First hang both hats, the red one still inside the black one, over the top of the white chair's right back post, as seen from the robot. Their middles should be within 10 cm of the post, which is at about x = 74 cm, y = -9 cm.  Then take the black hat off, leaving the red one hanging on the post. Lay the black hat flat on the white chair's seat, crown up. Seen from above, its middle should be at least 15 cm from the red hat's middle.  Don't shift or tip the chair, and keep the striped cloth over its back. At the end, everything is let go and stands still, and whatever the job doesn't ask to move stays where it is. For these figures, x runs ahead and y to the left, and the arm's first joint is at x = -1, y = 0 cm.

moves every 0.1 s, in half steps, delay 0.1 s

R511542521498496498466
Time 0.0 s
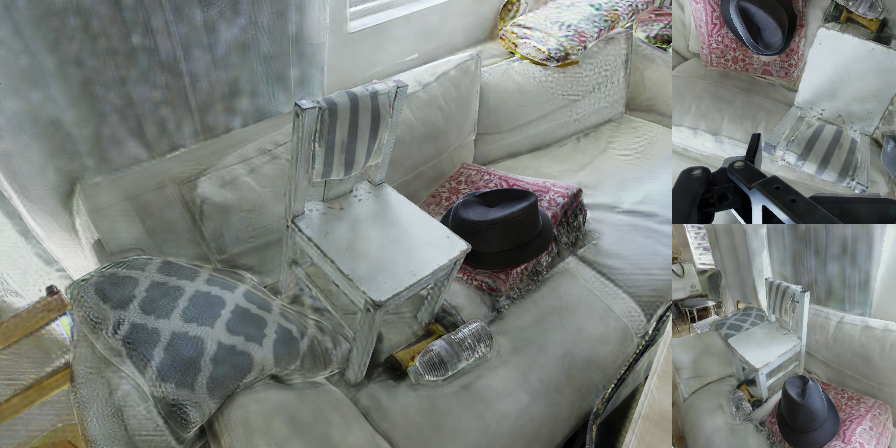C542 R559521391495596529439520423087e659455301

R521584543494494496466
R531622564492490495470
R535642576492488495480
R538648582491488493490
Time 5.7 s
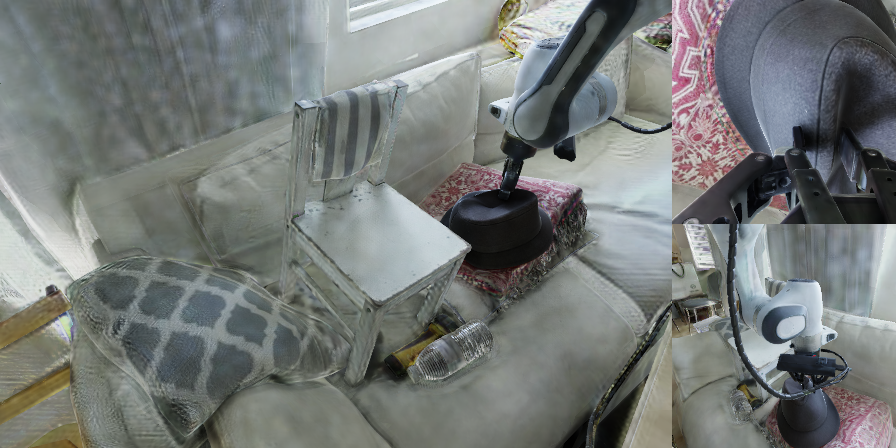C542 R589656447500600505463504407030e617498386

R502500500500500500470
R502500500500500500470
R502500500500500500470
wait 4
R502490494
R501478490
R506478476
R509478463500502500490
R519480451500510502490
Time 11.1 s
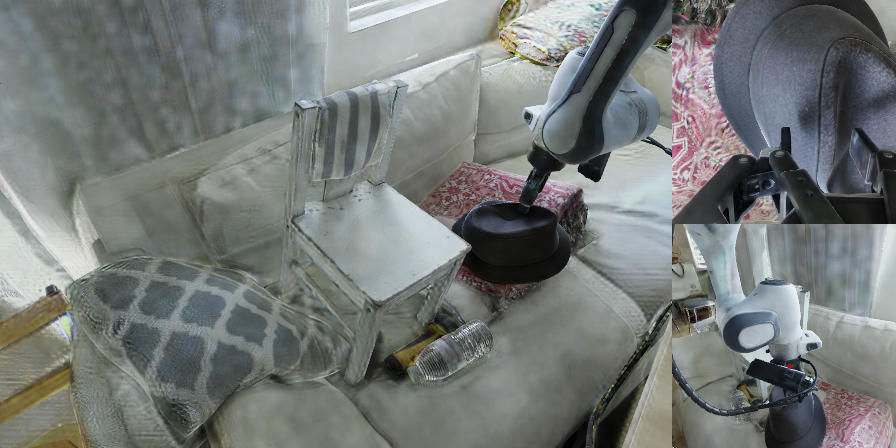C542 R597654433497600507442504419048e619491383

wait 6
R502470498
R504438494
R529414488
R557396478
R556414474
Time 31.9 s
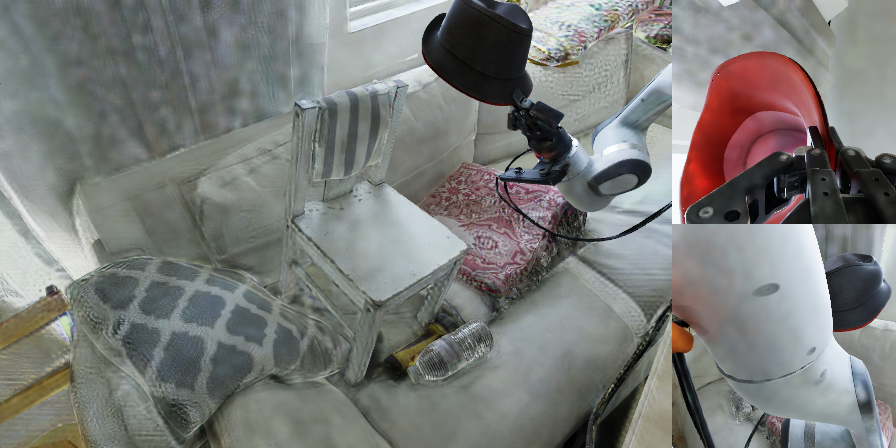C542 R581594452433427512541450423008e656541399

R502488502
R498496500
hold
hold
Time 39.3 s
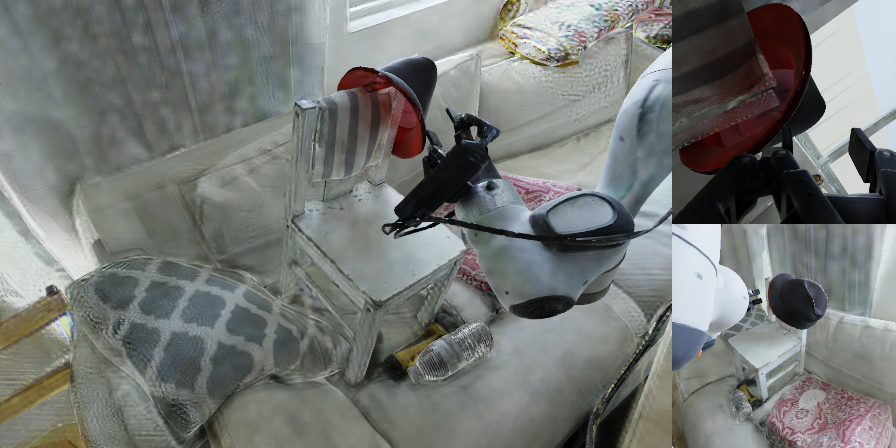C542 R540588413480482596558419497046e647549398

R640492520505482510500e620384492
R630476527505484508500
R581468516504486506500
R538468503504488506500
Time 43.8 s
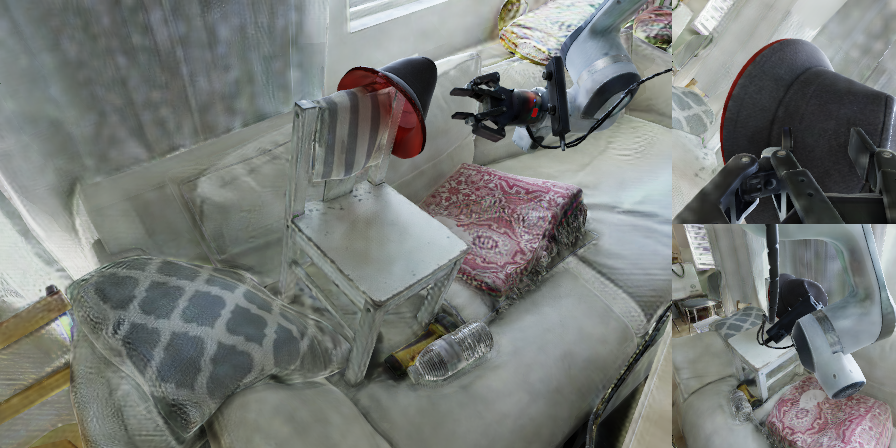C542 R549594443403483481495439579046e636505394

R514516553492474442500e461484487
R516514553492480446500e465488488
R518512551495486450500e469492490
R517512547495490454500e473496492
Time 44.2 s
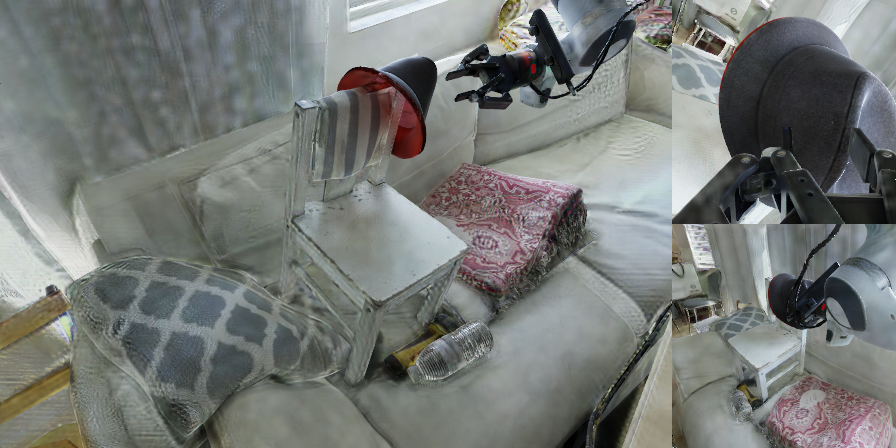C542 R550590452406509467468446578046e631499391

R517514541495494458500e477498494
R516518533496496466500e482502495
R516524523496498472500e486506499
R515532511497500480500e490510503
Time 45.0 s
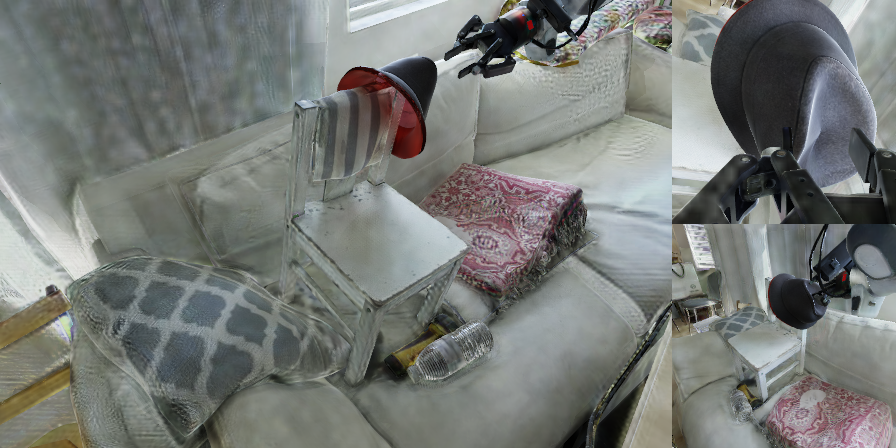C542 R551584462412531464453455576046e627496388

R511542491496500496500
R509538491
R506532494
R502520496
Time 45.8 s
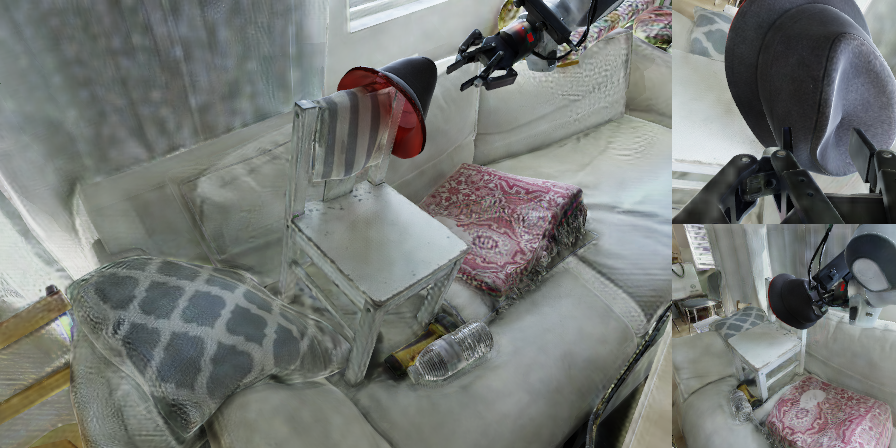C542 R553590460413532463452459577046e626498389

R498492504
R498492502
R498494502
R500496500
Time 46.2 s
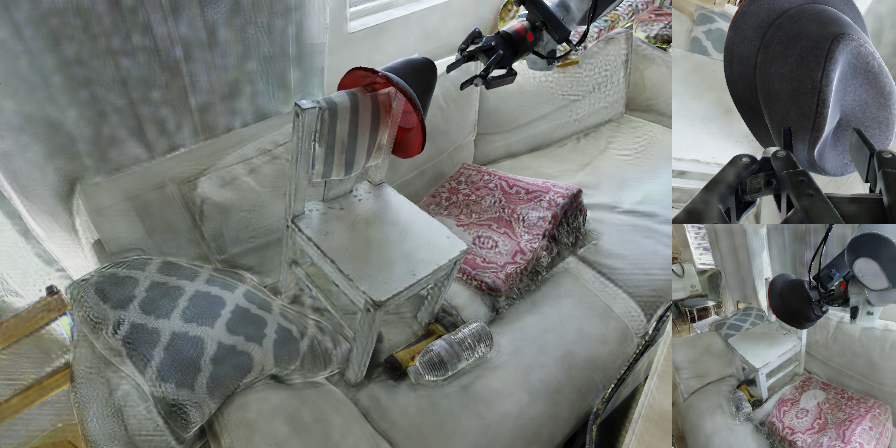C542 R553590461413532463452458577046e626498389

R500496500
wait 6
R477506494494496496508
R457514489489492493508
R441518486485490491505
R433526485485488489500
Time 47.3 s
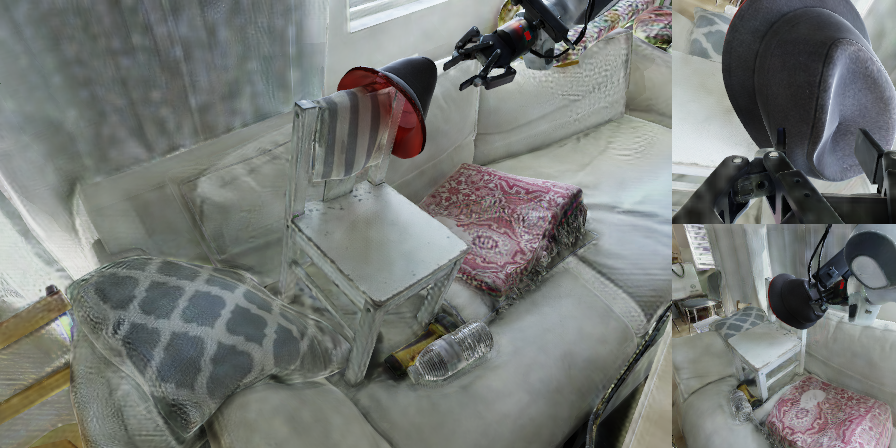C542 R550589460413532462451459577054e625498389

R445530488489490491500
R459534491491492493500
R472532494494496494500
R478530496496498494500
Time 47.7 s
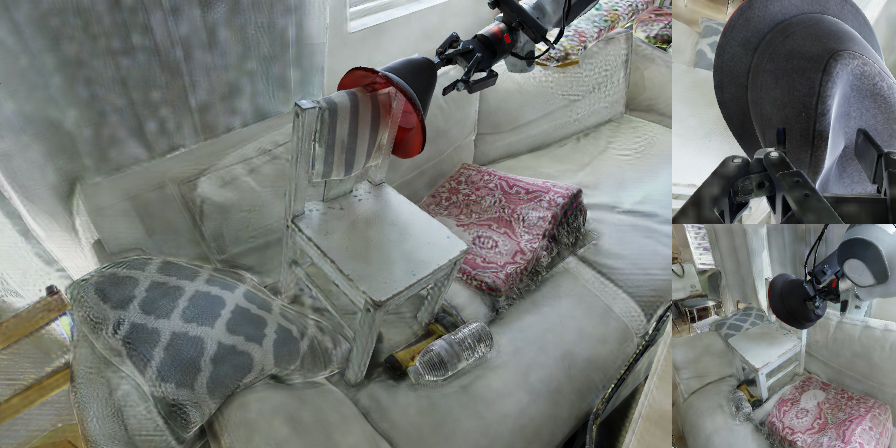C542 R542591456416532457447464577054e621501389

R486524501
R490520503
R494516504
R494516504
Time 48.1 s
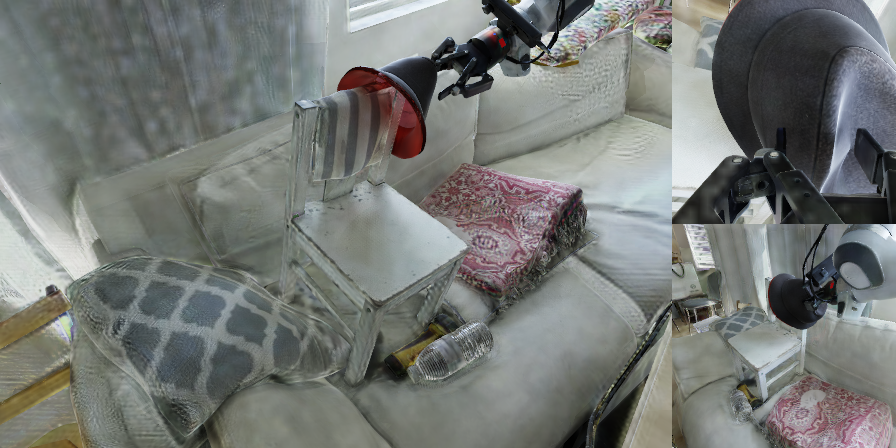C542 R540592456416533457447464577054e620501389

R496516506
R496516504
R496514504
R498512504
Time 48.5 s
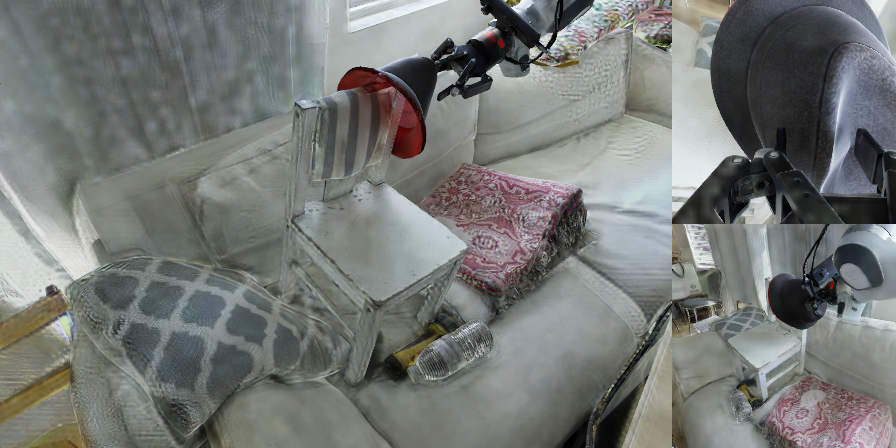C542 R540593456416533457447465577054e620502389

R500506502
hold
hold
R502496500
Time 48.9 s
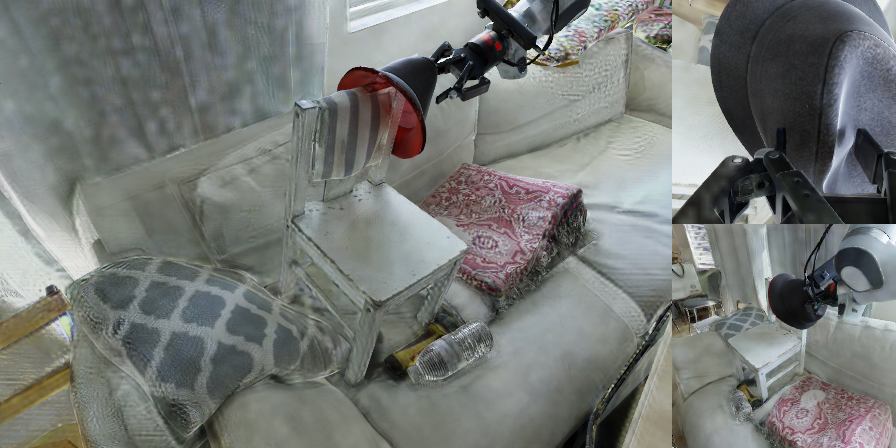C542 R539595456417534456446466577054e620504390

R502496500
hold
hold
hold
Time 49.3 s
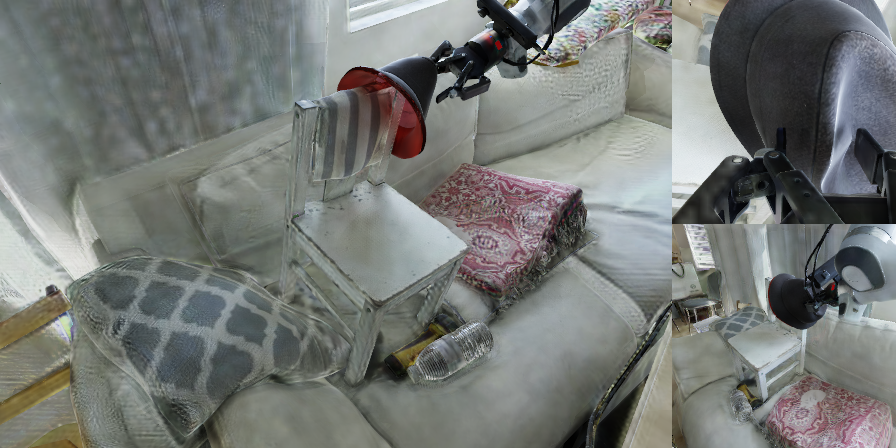C542 R539594457417534456446466577054e620504390

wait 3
R502498498500500500460
R502498498500500500460
R502498498500500500460
R502498498500500500460
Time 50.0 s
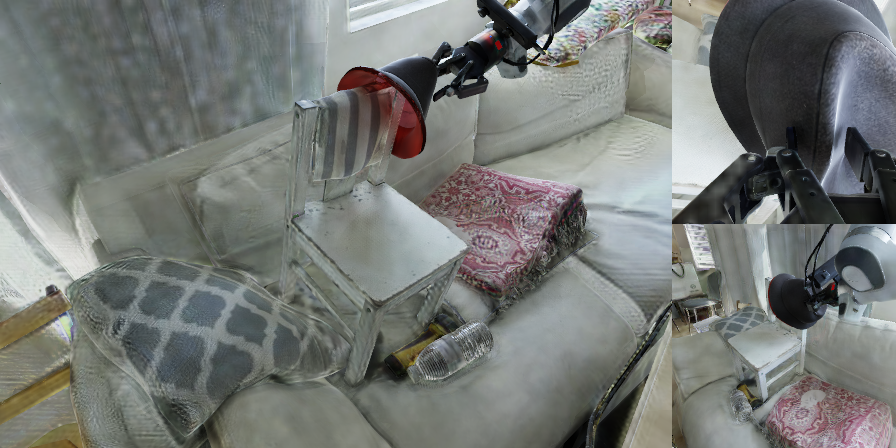C542 R539594457417534456446466577035e620504390

R502498498500500502469
R500498498500500502471
R500498498500500502471
R500498498500500502471
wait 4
R506492506
R513488513
R520482523
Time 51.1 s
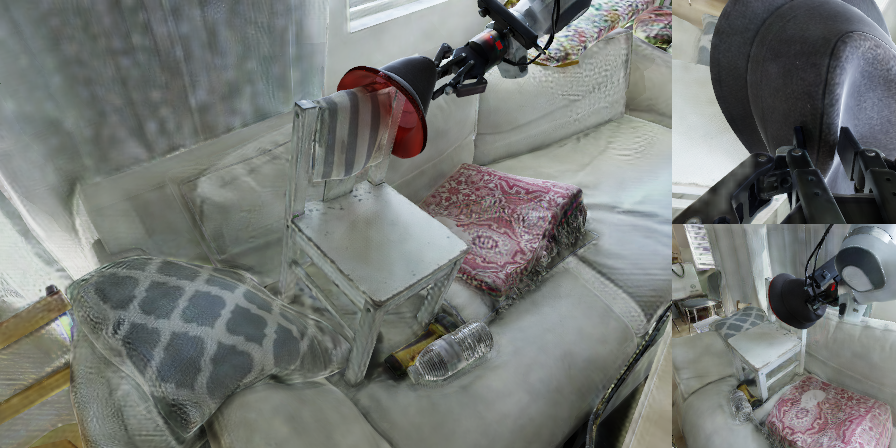C542 R540594457417534456446466577029e620504390

R524478528
R518480525
R511486517
R503494510
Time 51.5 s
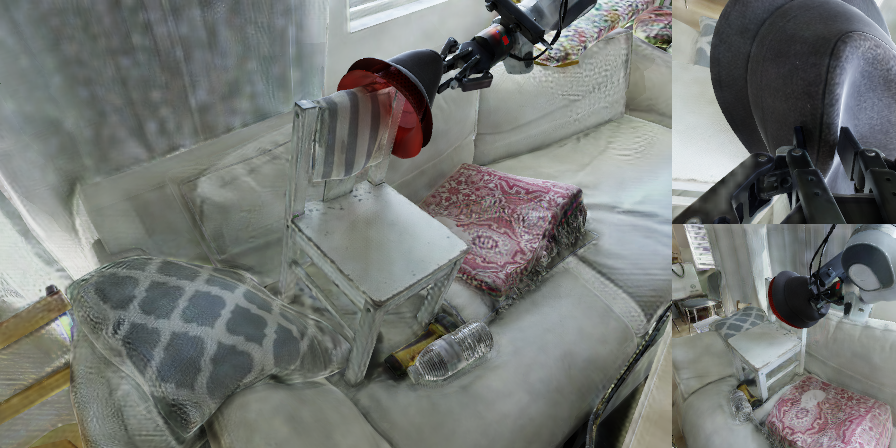C542 R543592459416532457447465577029e622504391

R498498506
R498498506
R498498506
R498500504
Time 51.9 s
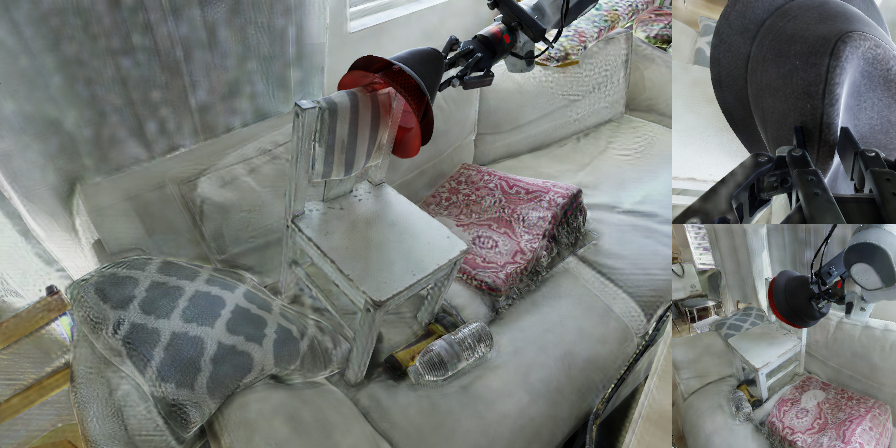C542 R543592460416532457447465577029e623504391

R498502504
R498504502
R498506502
R500506500
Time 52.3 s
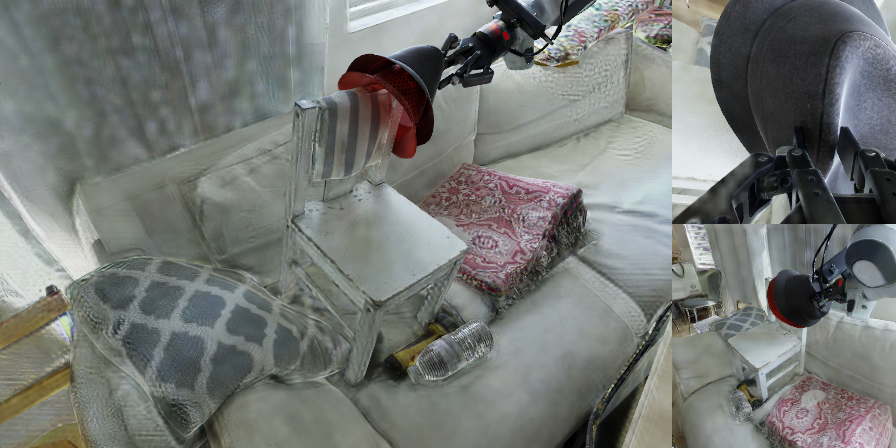C542 R543591460416533456446465577029e622504391

R500506500
hold
hold
hold
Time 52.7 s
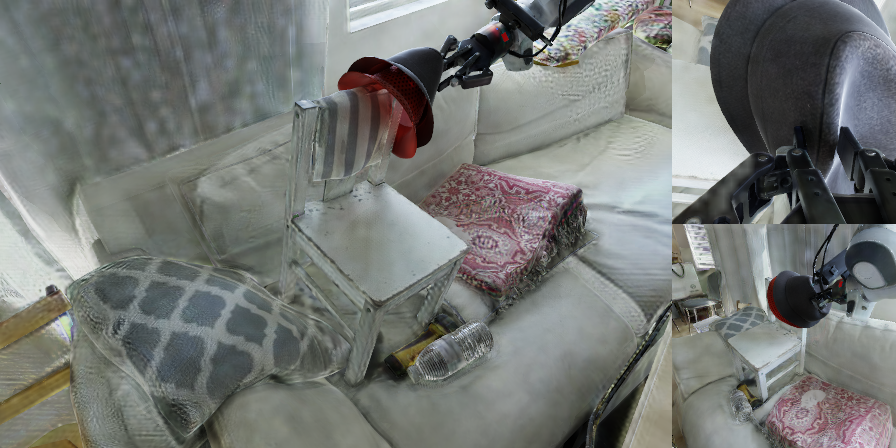C542 R543592460417533456446466577029e622505391

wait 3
R521482521
R541468543
R569456539504514504490
R588454526509528507490
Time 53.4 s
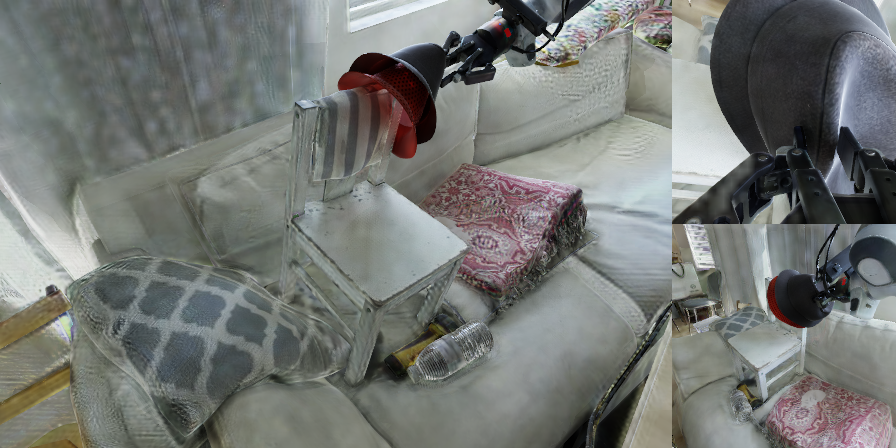C542 R545590463416534457446466577029e623504391

R596456499513540513490
R595452475517550517490
R601452447519556513490
R605454425519558507490
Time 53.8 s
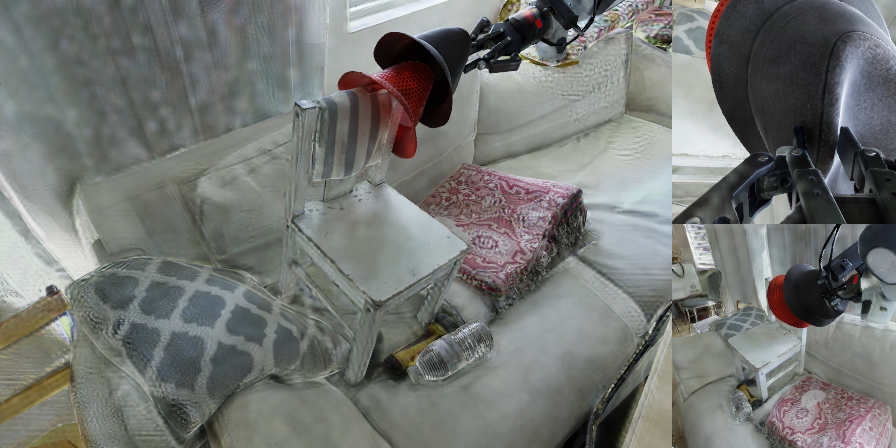C542 R559585468409531472461459582029e629495388

R615464396513548491490
R622470375509538479490
R623478363506530468490
R622482357503522462490
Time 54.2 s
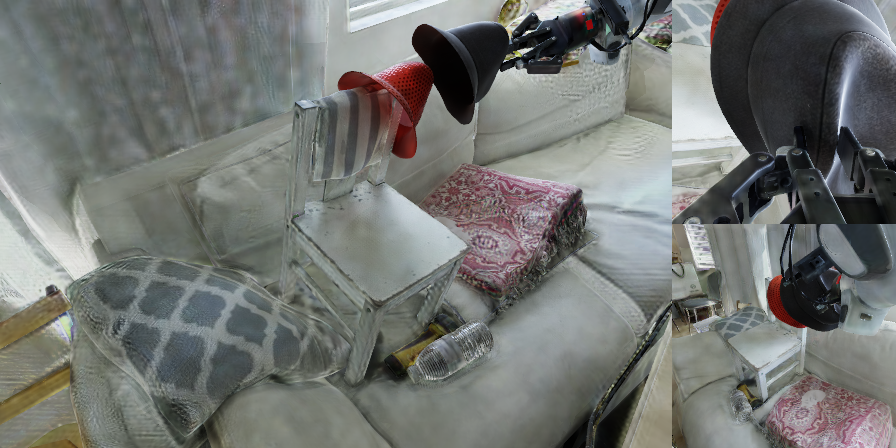C542 R576582460407535494477456587029e635477375

R620488351501516456490
R618490349499514454490
R603492344497514452490
R591494339497516450490
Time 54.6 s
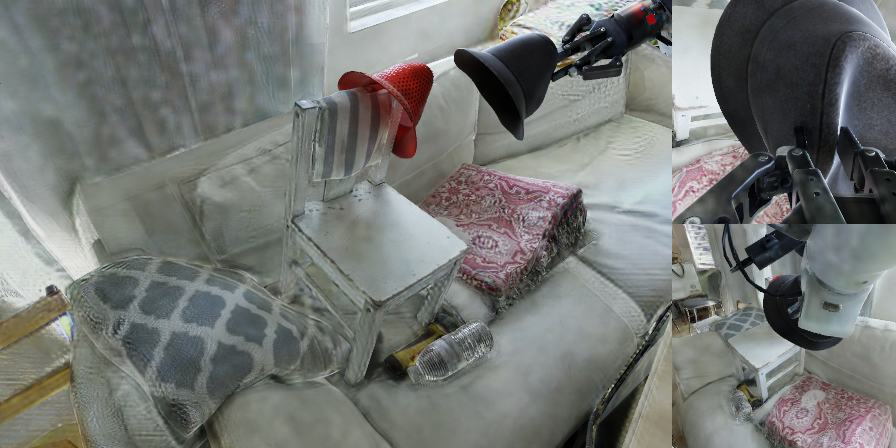C542 R595582444416554500476462589029e640463357

R548500330496516448490
R512504323498516448490
R460508328499514450490
R429510337501510454490
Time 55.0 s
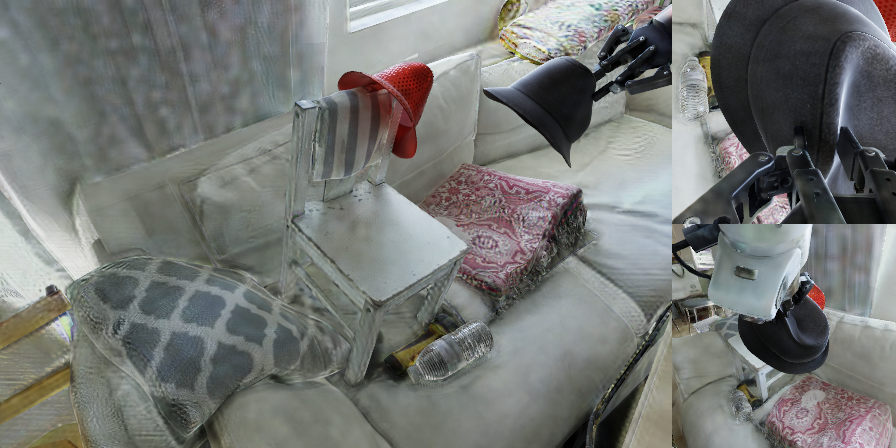C542 R603584424432574503474473593029e645455337

R410514352503510458490
R405518366503508460490
R405520378503510460490
R408522386503510462490
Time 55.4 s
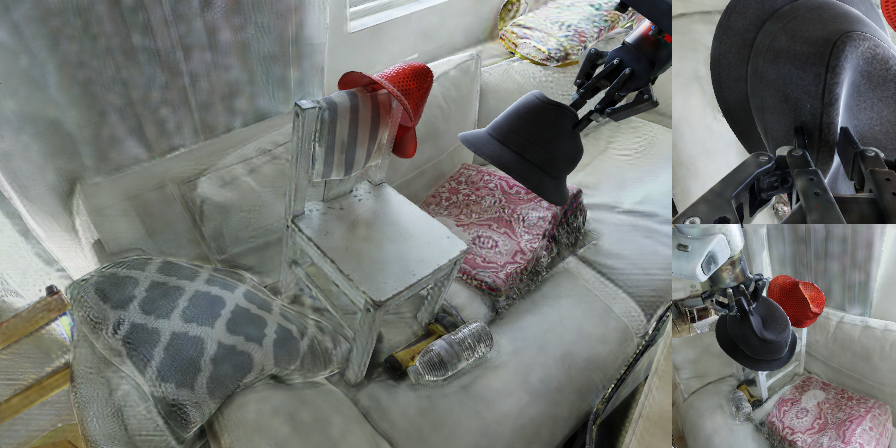C542 R586587403449586502474482595029e645452321

R408522394505510462490
R409524398505508464490
R409524402505508464490
R407528406504508466490
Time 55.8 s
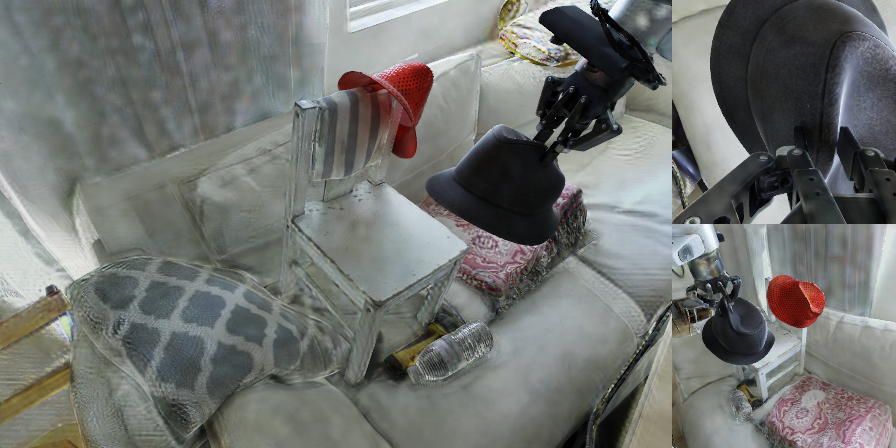C542 R568590386466594502474489596028e640452316

R400532417504510468490
R391534425504510470490
R385542460505508480490
R381550488503506488490
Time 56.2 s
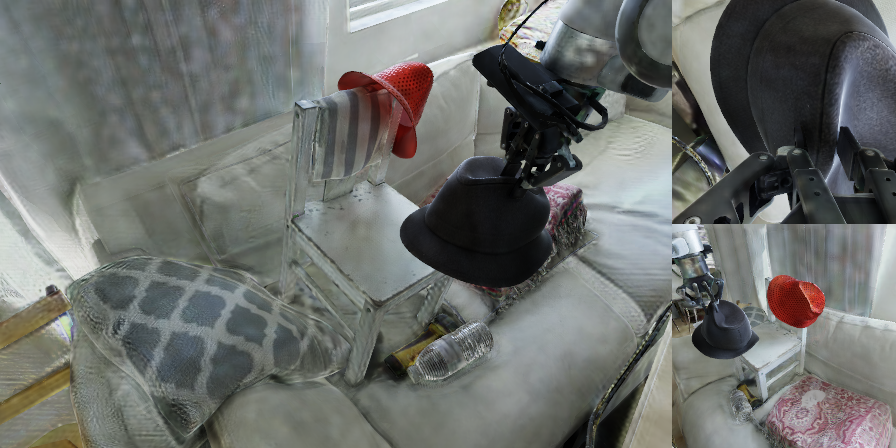C542 R553593371484599506477491597028e633453317

R390556530502504500490
R396562555503504510490
R401566571503502518490
R407568571503500520490
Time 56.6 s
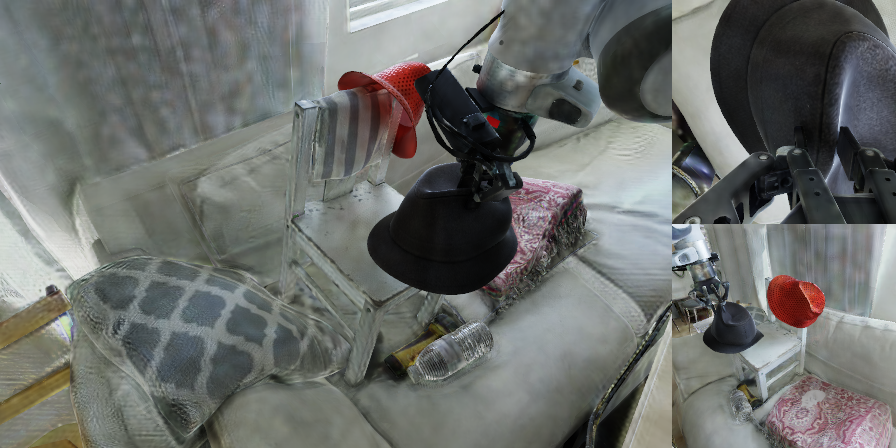C542 R540599375488598512480485597028e625457335

R408568565505496520490
R406562561509496517490
R419548540509496513490
R434538525507496512490
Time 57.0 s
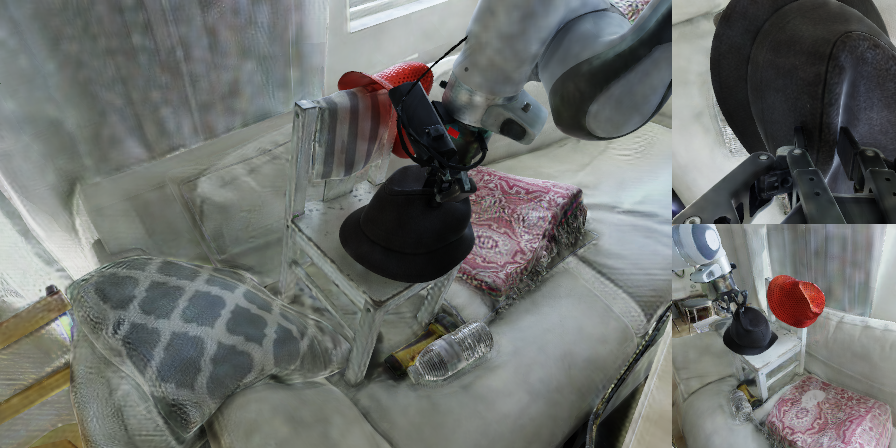C542 R530609388481597515481481596028e614465349

R453530509503496510490
R466526506501498508490
R472524504500498506490e461520493
R474524502500498506490e459520489
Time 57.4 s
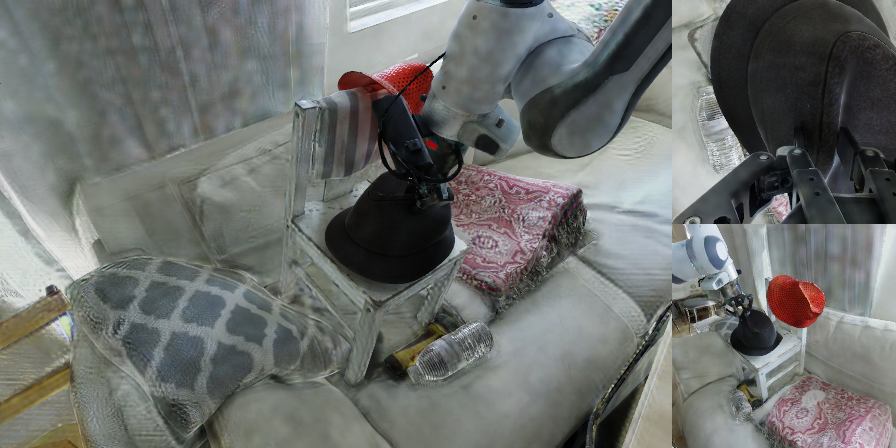C542 R524615392479596517482479596028e606470350

R476516494500496506490
R479508487500492506490
R483502489500492506490
R487496493500492506490
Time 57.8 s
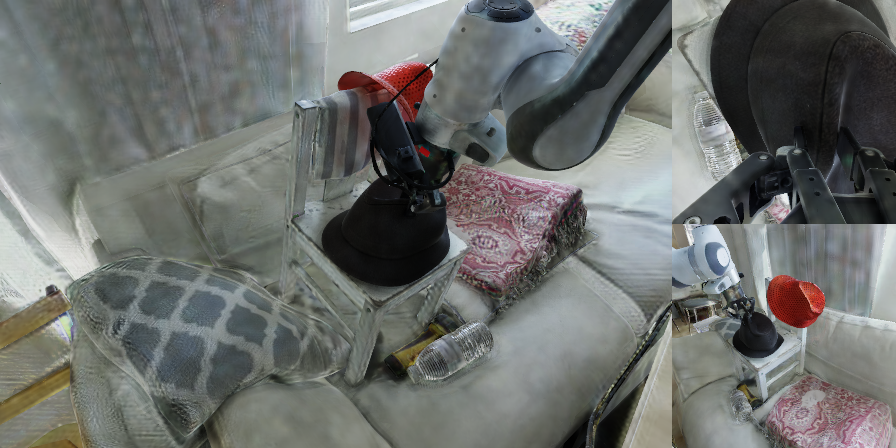C542 R523618393479596518483478596028e602472349

R489494493500492506490
R489494491500492506490
R493498488500494504490
R497500488
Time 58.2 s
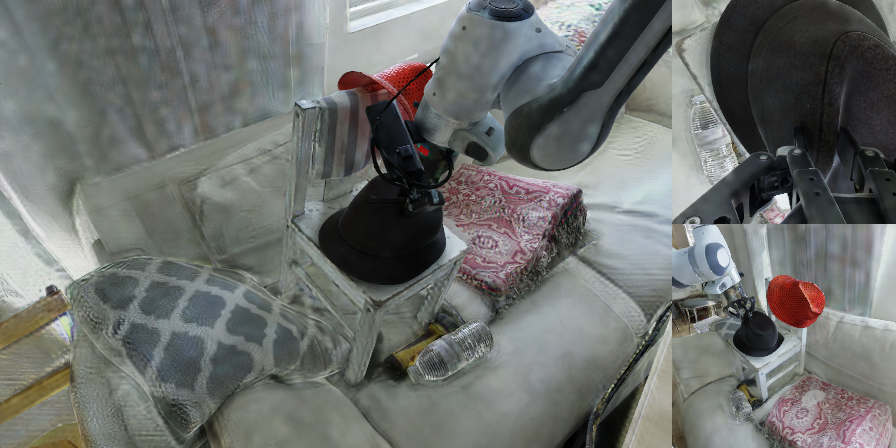C542 R521617393477596518482478596028e601472349

R503500490
R506500494
R506498498
R506498500
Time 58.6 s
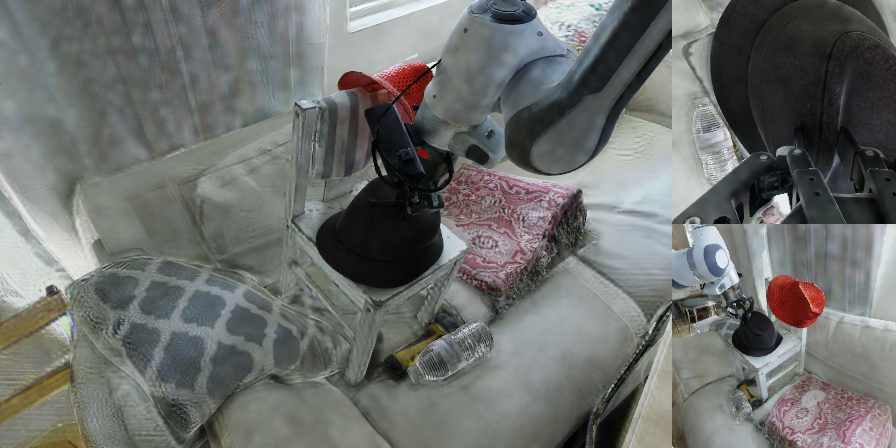C542 R521618392476595517480478595028e601472349

R502496500
R502496500
R500496500
R500496500
R500496500
R500496500
R500496500
R502496500
hold
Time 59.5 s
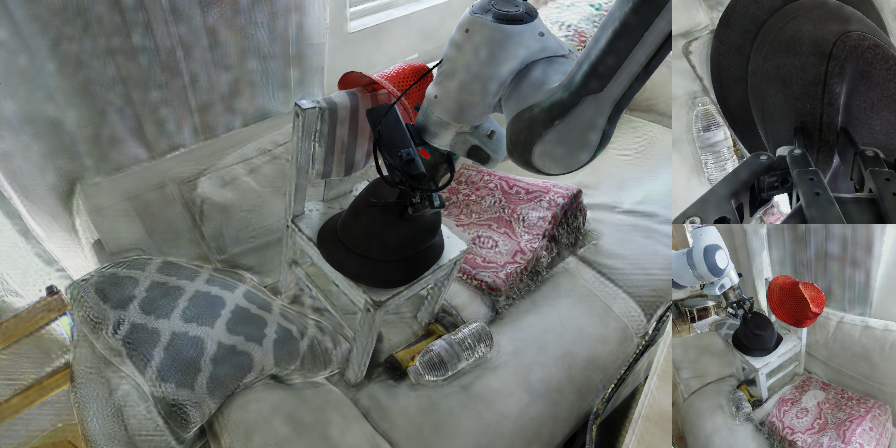C542 R521618392476595517480478595028e601472349

hold
hold
hold
hold
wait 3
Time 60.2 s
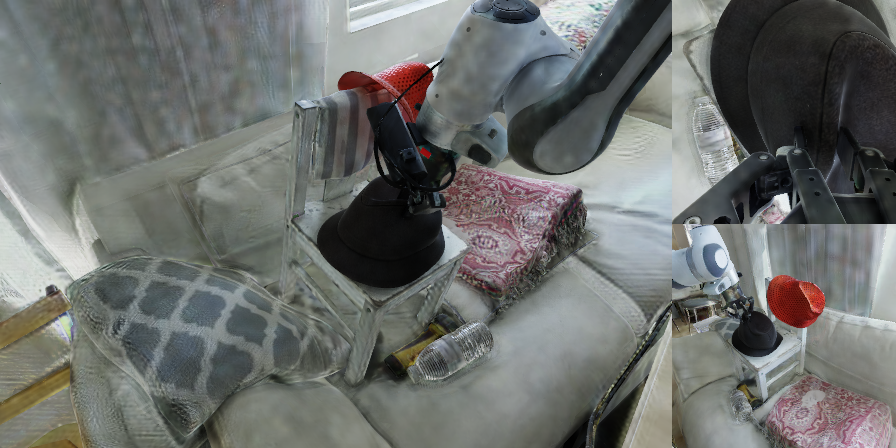C542 R521618392476595518481478595028e601472348

R500500500500500500525
R500500500500500500525
R500500500500500500525
R500500500498500500518
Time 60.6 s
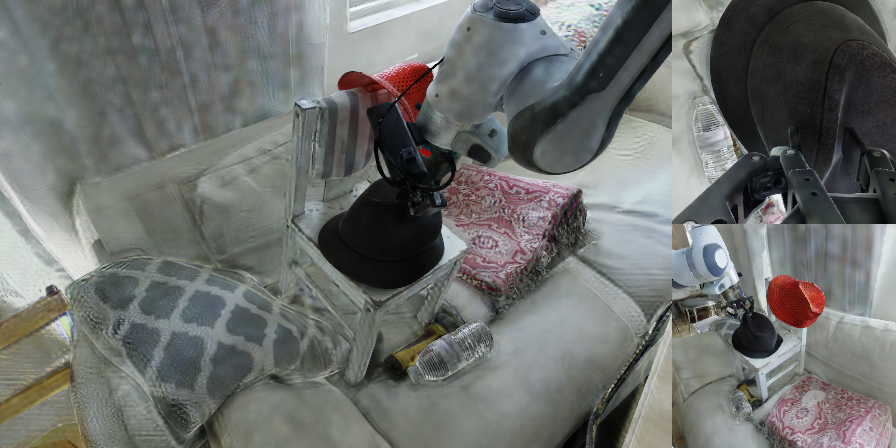C542 R521617392476595518481477595040e601472348

R500502500498500498508
hold
hold
hold
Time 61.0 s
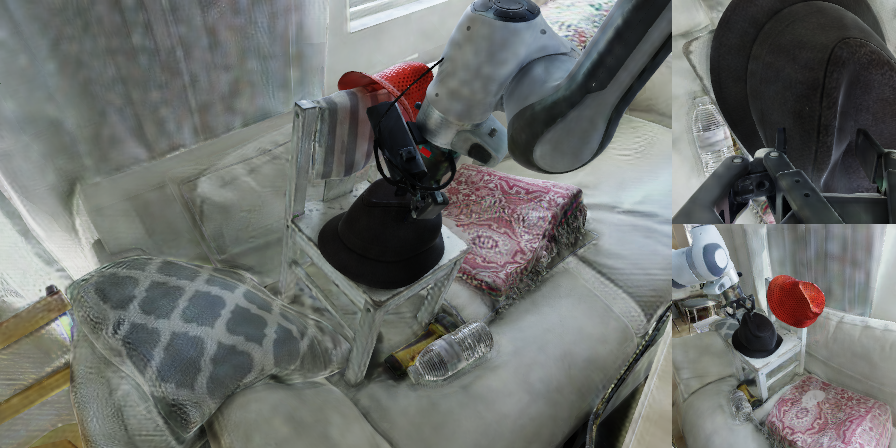C542 R521617392476595517481478596054e601472348

hold
hold
hold
R496500502
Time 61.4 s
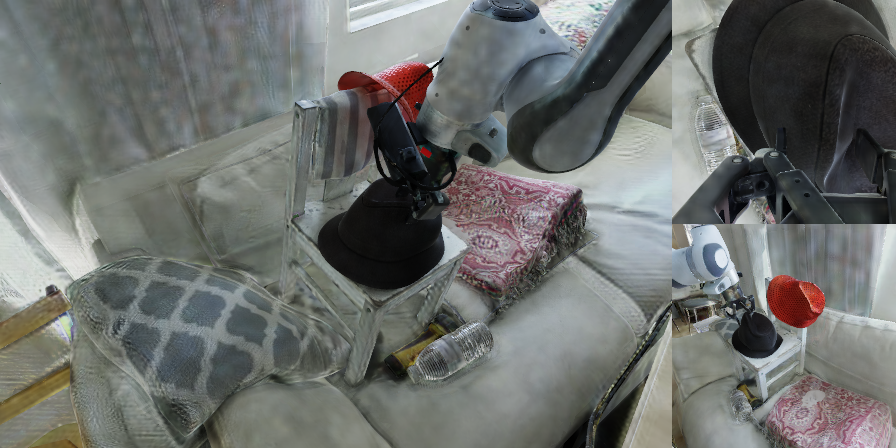C542 R522618391476596517481479596054e602472349

R504472498
R511446491
R530420474
R551404456e577428424
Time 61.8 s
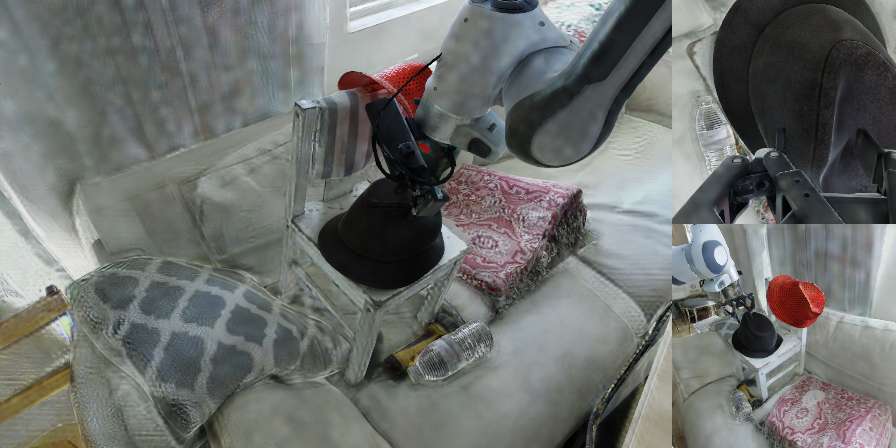C542 R521614391476596516480479596054e604470348

R574400437e594422405
R587400420
R572426435
R553454458
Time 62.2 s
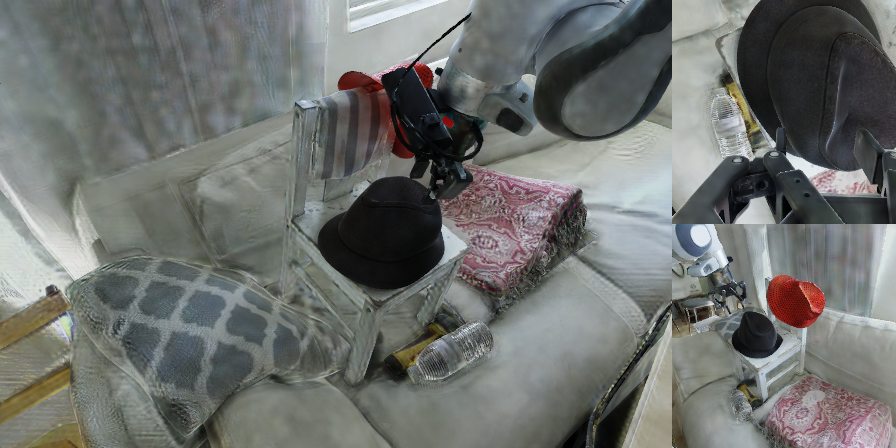C542 R527601384477596516480479596054e614461339

R535478482
R520494493
R510502497
R506502500
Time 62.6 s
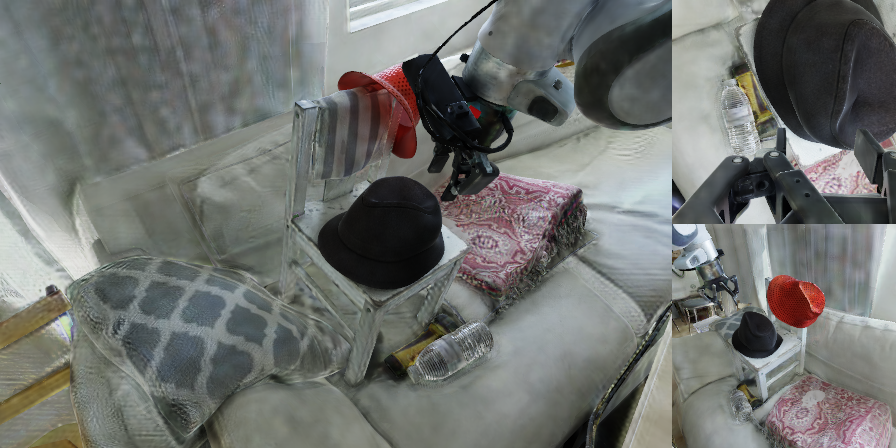C542 R532597380477596517480479596054e621457333

hold
hold
hold
R498498500
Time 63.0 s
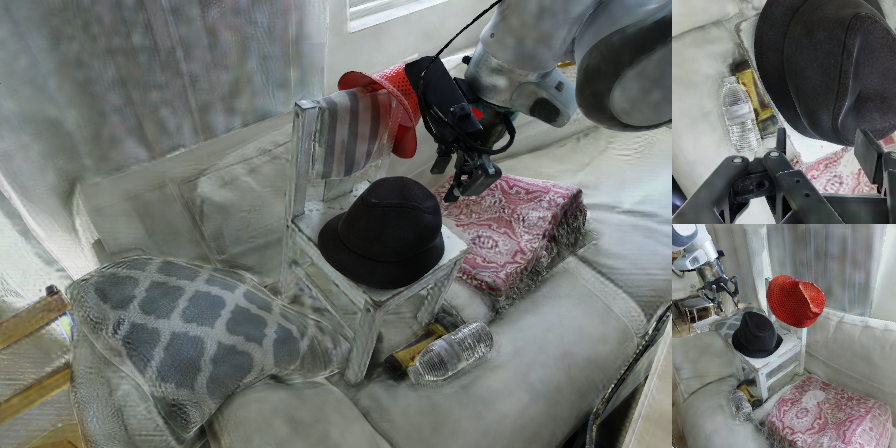C542 R533597380477596516480479596054e621457333

R498498500
hold
hold
hold
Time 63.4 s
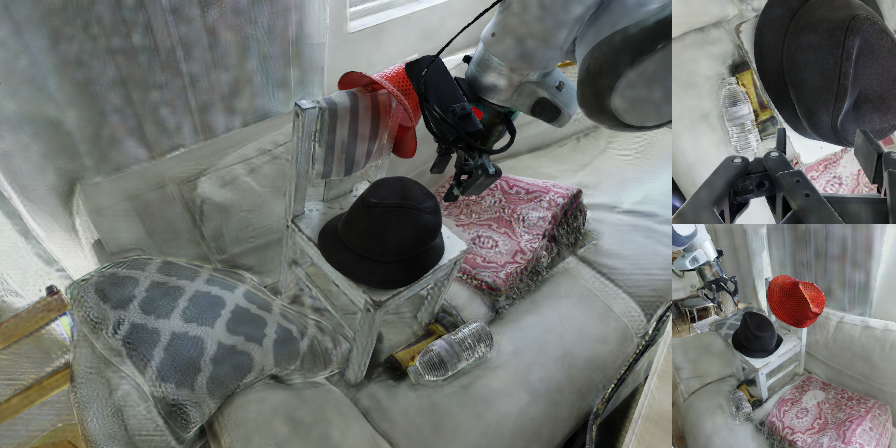C542 R533597380477596517480479596054e621457333

hold
hold
hold
hold
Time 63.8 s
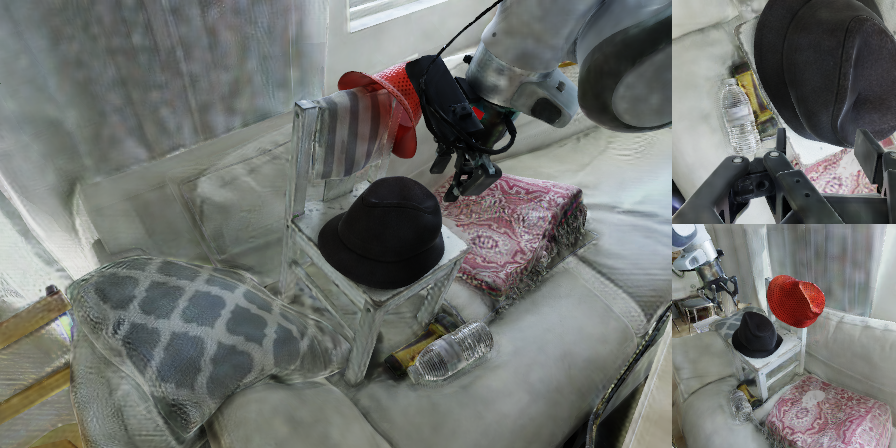C542 R533597380476596517480478596054e621457333

hold
hold
hold
hold
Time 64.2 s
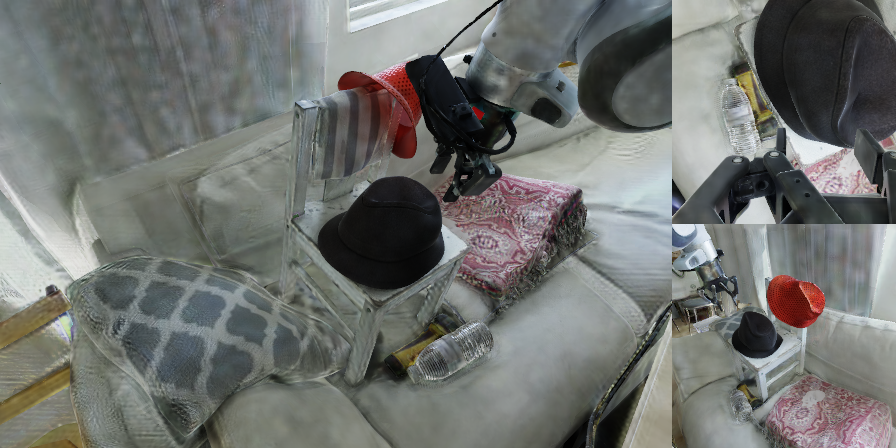C542 R533597380476596517480478596054e621457333

hold
hold
hold
hold
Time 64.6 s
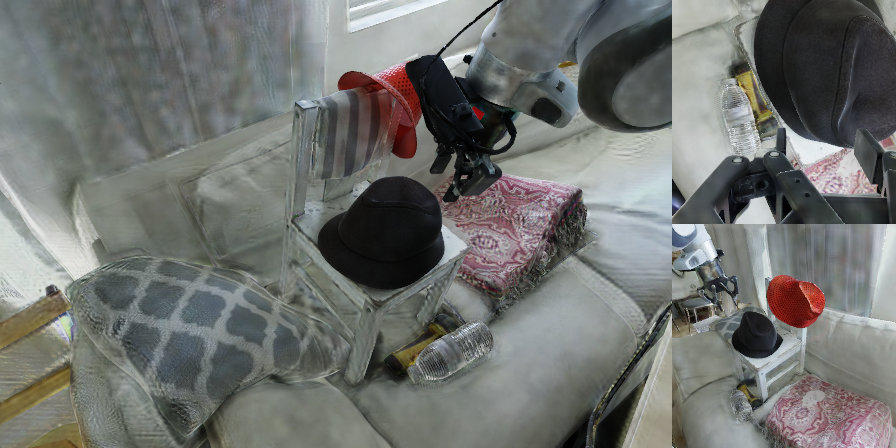C542 R533597380476596517480478596054e621457333

hold
hold
hold
hold
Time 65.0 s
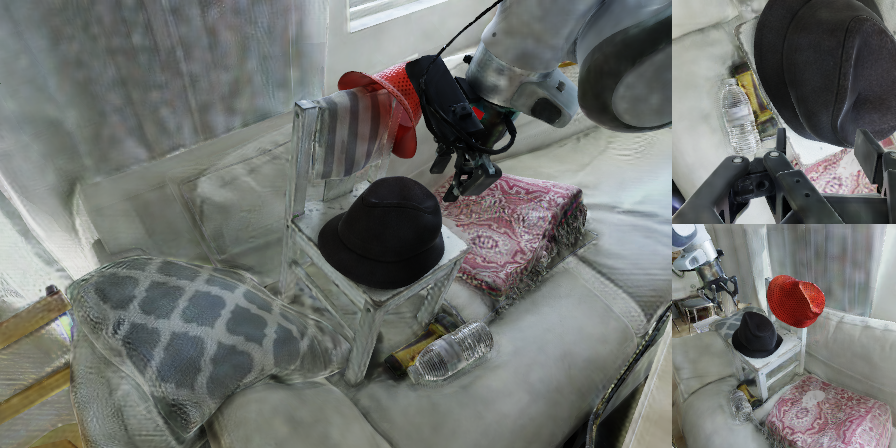C542 R533597380476596517480478596054e621457333

done
